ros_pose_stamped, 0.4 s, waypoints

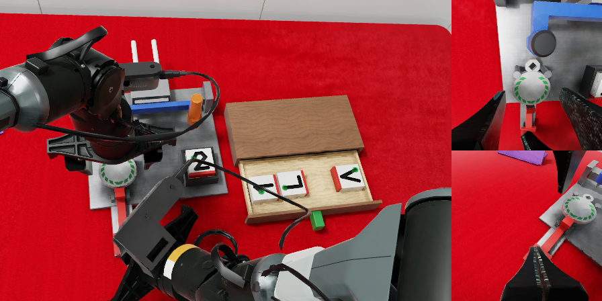R 214 39 35, 54 55 -64, 74 -67 5, 0. L 327 45 60, 7 0 -100, 7 -100 1, 74. Camera 4 4 690, 46 -17 -87, -11 -99 13
right_pose: {position: {x: 0.2142, y: 0.0392, z: 0.0348}, orientation: {x: -0.823, y: -0.379, z: -0.395, w: 0.149}}
right_gripper: {position: 0.0000}
left_pose: {position: {x: 0.3266, y: 0.0447, z: 0.0603}, orientation: {x: 0.999, y: 0.035, z: 0.035, w: 0.002}}
left_gripper: {position: 0.0738}

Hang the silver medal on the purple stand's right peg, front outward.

left_pose: {position: {x: 0.3258, y: 0.0455, z: 0.0394}, orientation: {x: 0.999, y: 0.035, z: 0.031, w: -0.003}}
left_gripper: {position: 0.0741}
